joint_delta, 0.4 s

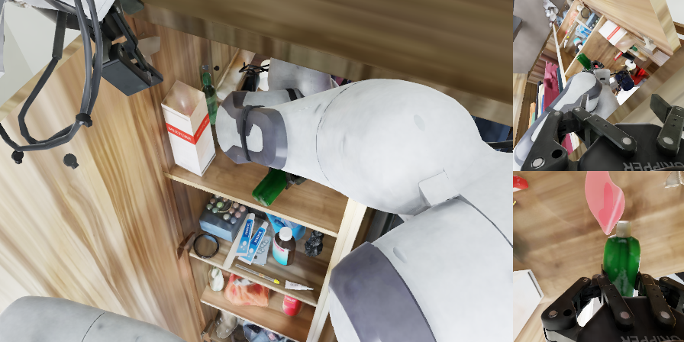R joints -82 -13 116 -131 20 136 -134, 429 79 42, 0 6 -100, -44 -89 -5, 36. L joints -3 -63 5 -131 -6 95 62, 282 220 468, 45 -18 -88, 82 47 32, 88. Camera -105 6 835, 56 13 -82, 22 -98 0

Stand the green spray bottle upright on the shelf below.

R735523318452358533635464 L500500500500500500500501
